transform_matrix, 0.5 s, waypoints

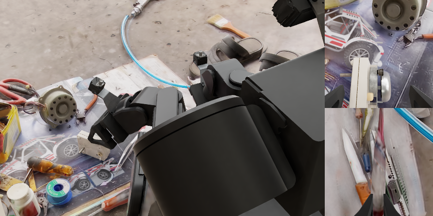R 500 -145 70, 41 -5 -91, -12 -99 0, 11. L 563 96 71, 60 38 -70, 54 -84 1, 73. Camera -296 421 945, 65 -37 -67, -49 -87 0
right matrix: 0.906 -0.121 0.405 0.500 -0.112 -0.993 -0.046 -0.145 0.408 -0.004 -0.913 0.070; gripper: 0.011
left matrix: 0.585 0.544 0.602 0.563 0.387 -0.839 0.382 0.096 0.713 0.009 -0.701 0.071; gripper: 0.073

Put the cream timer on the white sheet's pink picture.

right matrix: 0.906 -0.121 0.405 0.500 -0.112 -0.993 -0.046 -0.146 0.408 -0.003 -0.913 0.070; gripper: 0.005
left matrix: 0.591 0.555 0.585 0.567 0.392 -0.832 0.392 0.107 0.705 -0.002 -0.710 0.027; gripper: 0.074
